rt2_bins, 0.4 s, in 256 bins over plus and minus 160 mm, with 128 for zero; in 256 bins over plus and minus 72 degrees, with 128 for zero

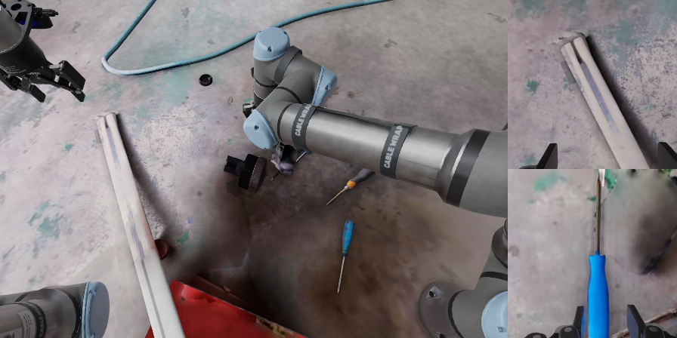R 537 -47 47, 0 -1 -100, 0 -100 1, 42. L 470 431 260, 1 0 -100, 0 -100 0, 88. Camera 76 0 768, 39 -1 -92, -1 -100 1

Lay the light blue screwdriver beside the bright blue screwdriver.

0 93 52 148 128 128 121 134 128 128 128 128 128 128 1
